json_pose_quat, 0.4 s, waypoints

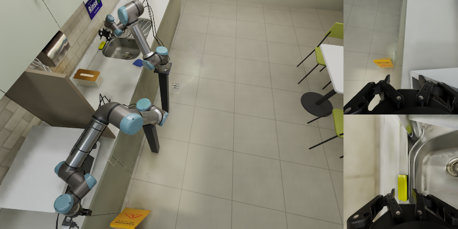R 714 -497 82, 53 1 -85, -85 -1 -53, 58. L 173 1070 143, 15 18 -97, 98 8 16, 87. Camera -353 928 1293, 10 -47 -87, -98 -21 0
{"right": {"position": [0.714, -0.497, 0.082], "rotation": [0.197, -0.685, 0.675, -0.193], "gripper": 0.058}, "left": {"position": [0.173, 1.070, 0.143], "rotation": [0.006, -0.668, -0.735, -0.118], "gripper": 0.087}}

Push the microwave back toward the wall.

{"right": {"rotation": [0.196, -0.684, 0.675, -0.193]}, "left": {"position": [0.176, 1.072, 0.151], "rotation": [0.007, -0.668, -0.734, -0.120], "gripper": 0.088}}
